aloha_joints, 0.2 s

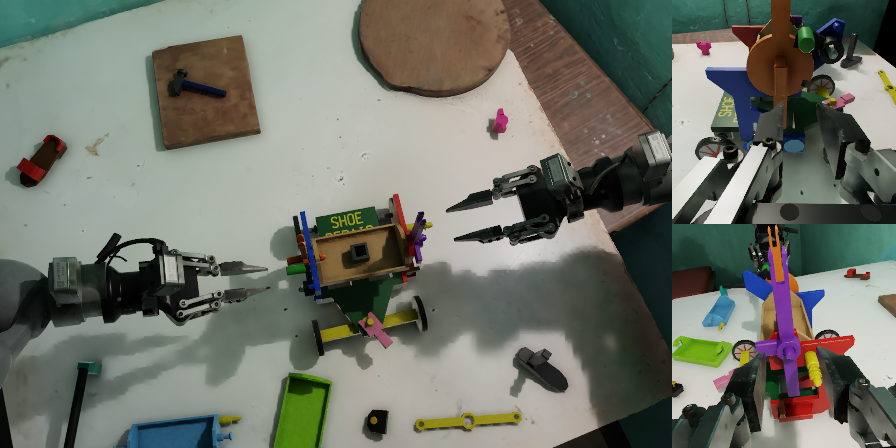R joints 1 45 -46 75 56 8 -70, 457 0 177, -23 93 -29, 97 24 0, 38. L joints 12 -6 53 -91 -68 -30 60, 375 250 146, 23 -93 -27, -97 -24 0, 24. Camera 183 140 922, 33 2 -94, 6 -100 0
[0.214, -0.101, 0.920, -1.592, -1.189, -0.519, 1.050, 0.27, 0.009, 0.780, -0.803, 1.313, 0.982, 0.136, -1.224, 0.44]

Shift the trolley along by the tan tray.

[0.221, -0.107, 0.920, -1.570, -1.124, -0.541, 1.102, 0.50, 0.096, 0.750, -0.801, 1.417, 0.942, -0.014, -1.189, 0.44]
